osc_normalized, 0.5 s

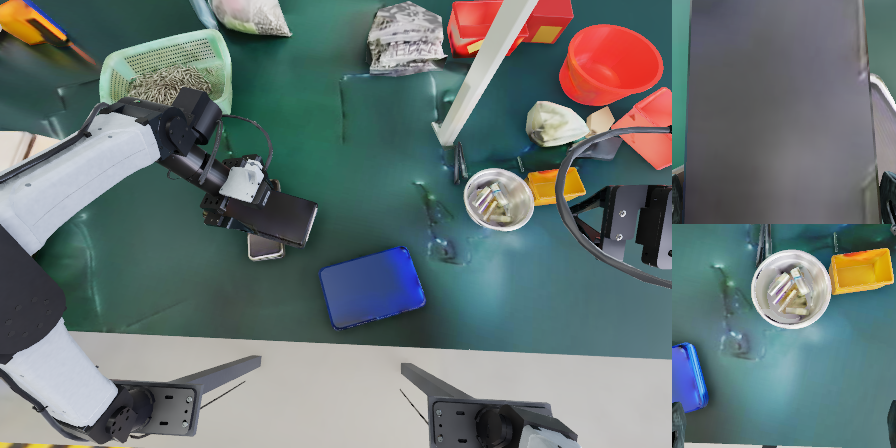R 278 -346 309, 47 3 -88, 4 -100 -1, 98. L 370 128 69, -15 -52 -84, -96 27 0, 98. Camera 152 -50 619, 32 4 -95, 4 -100 -2

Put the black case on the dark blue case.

[0.000, 0.000, 0.000, 0.000, 0.000, 0.000, -1.00, -0.002, -0.001, -0.002, 0.000, 0.000, 0.000, -1.00]
